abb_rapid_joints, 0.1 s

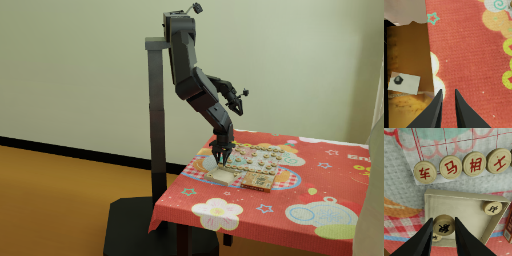R joints 2 65 54 -95 -34 13 46, 270 -397 50, -4 -3 -100, 81 -58 -1, 27. L joints 7 -27 -44 99 25 10 -51, 472 104 111, 47 -31 -83, -54 -84 0, 16. Torso joints 0. Base. Camera -43 -1969 797, 11 93 -34, 99 -11 0
T_ROB_R: MoveAbsJ [2.0,65.4,53.5,-94.8,-33.9,13.5,45.8], vmax, fine, tool0;
T_ROB_R: g_MoveTo 26.6;
T_ROB_L: MoveAbsJ [7.5,-26.8,-43.6,98.6,25.4,9.8,-51.3], vmax, fine, tool0;
T_ROB_L: g_MoveTo 15.9;
Set_torso [0.0];
Set_base [0.0,0.0,0.0];

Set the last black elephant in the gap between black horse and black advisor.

T_ROB_R: MoveAbsJ [-1.2,59.8,51.8,-97.1,-37.5,6.9,55.6], vmax, fine, tool0;
T_ROB_R: g_MoveTo 22.6;
